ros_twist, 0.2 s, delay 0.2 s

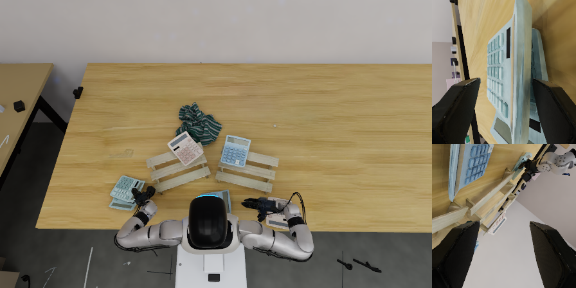R 155 -145 150, 24 92 -31, -49 39 78, 46. L 236 380 52, 63 60 -48, -23 -45 -86, 46. Camera -166 -20 1192, 51 0 -86, 0 -100 0

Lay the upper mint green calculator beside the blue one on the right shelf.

right_twist: {linear: {x: 0.000, y: 0.000, z: 0.000}, angular: {x: 0.00, y: 0.00, z: 0.00}}
right_gripper: {position: 0.046}
left_twist: {linear: {x: 0.020, y: 0.018, z: -0.007}, angular: {x: 0.00, y: 0.00, z: 0.00}}
left_gripper: {position: 0.046}
